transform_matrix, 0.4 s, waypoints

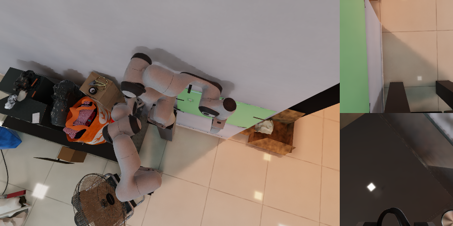R -321 277 51, -3 -12 -99, 66 74 -11, 29. L 326 250 495, -2 1 -100, 0 -100 -1, 78. Camera 139 -104 1561, -9 28 -96, 96 28 0
right matrix: -0.748 0.663 -0.034 -0.321 0.662 0.741 -0.117 0.277 -0.052 -0.110 -0.992 0.051; gripper: 0.029
left matrix: 1.000 -0.004 -0.015 0.326 -0.004 -1.000 0.009 0.250 -0.015 -0.009 -1.000 0.495; gripper: 0.078

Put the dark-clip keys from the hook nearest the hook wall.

right matrix: -0.746 0.665 -0.036 -0.323 0.664 0.738 -0.120 0.279 -0.054 -0.113 -0.992 0.031; gripper: 0.026
